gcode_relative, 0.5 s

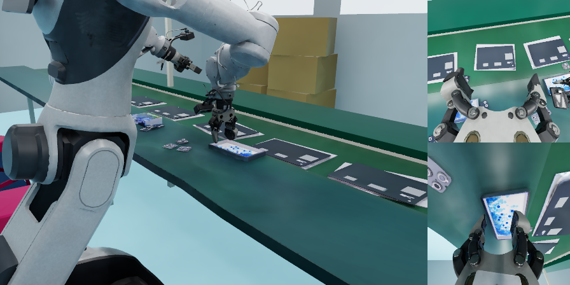R 374 -48 37, 1 3 -100, 100 -7 0, 55. L 460 246 239, 82 -12 -56, -15 -99 -1, 121. Camera -422 -1025 428, 58 75 -30, 79 -61 0

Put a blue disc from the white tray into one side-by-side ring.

T1 G91 G1 X-5.7 Y7.3 Z-4.4 A-1.4 B0.7 C3.4 S55.8
